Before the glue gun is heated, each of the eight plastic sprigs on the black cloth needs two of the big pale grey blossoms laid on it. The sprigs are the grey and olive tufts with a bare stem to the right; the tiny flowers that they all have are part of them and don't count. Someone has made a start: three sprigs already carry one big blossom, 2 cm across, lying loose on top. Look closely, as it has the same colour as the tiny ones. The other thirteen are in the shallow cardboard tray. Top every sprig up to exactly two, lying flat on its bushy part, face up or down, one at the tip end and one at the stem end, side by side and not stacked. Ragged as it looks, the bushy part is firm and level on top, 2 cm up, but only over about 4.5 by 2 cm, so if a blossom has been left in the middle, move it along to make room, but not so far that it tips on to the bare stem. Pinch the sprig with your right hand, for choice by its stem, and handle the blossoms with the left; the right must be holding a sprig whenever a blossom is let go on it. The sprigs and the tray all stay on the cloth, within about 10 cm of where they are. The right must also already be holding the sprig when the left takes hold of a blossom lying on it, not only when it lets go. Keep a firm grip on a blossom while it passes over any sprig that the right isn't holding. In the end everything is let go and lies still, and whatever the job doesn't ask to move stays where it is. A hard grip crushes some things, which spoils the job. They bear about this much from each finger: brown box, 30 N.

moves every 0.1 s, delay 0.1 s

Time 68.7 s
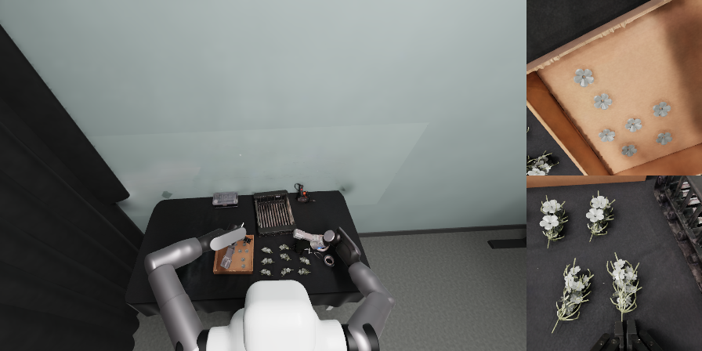C550 R535818384427567512516500599003e609749304 L476805390512596523412500548018e408708323

L530504495500519500500
L529504494499519500500
L528504495499518501500
L528503496500518501500
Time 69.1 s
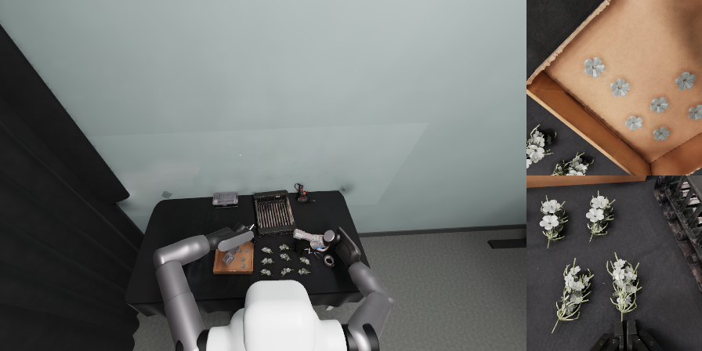C550 R535818384427567512516500599003e609749304 L488806388518596519428500570018e415708327

L529503497500518501500
L528503497500517501500
L529502497500518500500
L529503497500518500500e531489509
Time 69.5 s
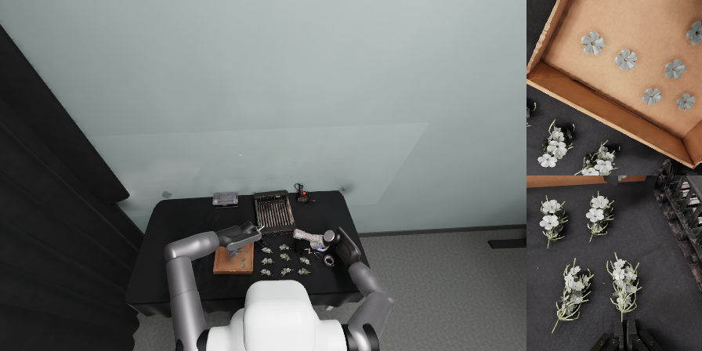C550 R535818384427567512516500599003e609749304 L501807386523596513449500586018e425706331

L528503498500518501500e533490509
L527502499501518502500
L527502499501518501500
L531503498500513501500
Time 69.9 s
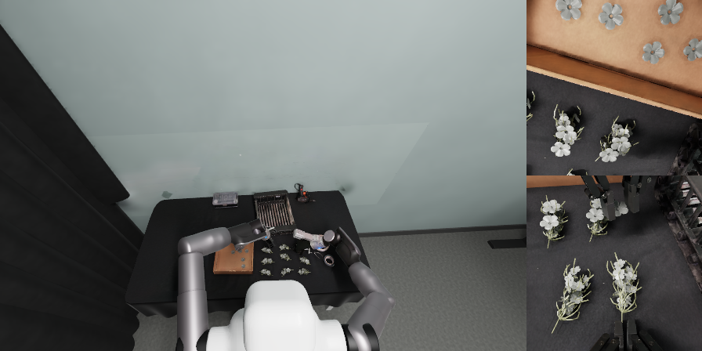C550 R535818384427567512516500599003e609749304 L514808385526596507474500597018e437704334

L533504498500507501500
L529504497500505500500
L526508496
L527511498e521519499
